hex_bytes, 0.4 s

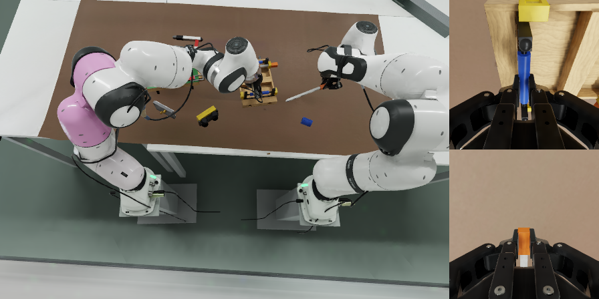R 463 989 617, 0 100 0, 40 0 -92, 16. L 163 966 567, 34 94 6, -14 -1 99, 13. Camera 1042, 1 95 30, 100 -1 0

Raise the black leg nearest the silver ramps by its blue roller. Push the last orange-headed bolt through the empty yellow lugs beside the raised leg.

7B68387F97FA7EB9FAFFF80079E80B800800800FFF
